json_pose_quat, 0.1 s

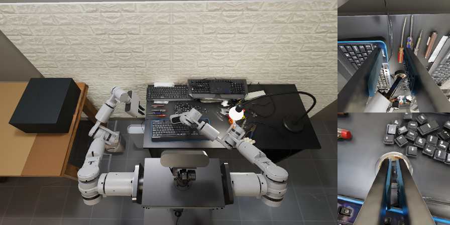R 575 -9 38, 62 15 -77, 24 -97 0, 5. L 539 253 138, 7 -38 -92, 100 -1 8, 26. Camera -113 38 1283, 49 2 -87, 1 -100 -2
{"right": {"position": [0.575, -0.009, 0.038], "rotation": [0.039, -0.934, -0.112, -0.337], "gripper": 0.005}, "left": {"position": [0.539, 0.253, 0.138], "rotation": [0.162, 0.701, 0.685, -0.111], "gripper": 0.026}}

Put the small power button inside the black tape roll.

{"right": {"position": [0.574, -0.009, 0.038], "gripper": 0.003}, "left": {"gripper": 0.025}}
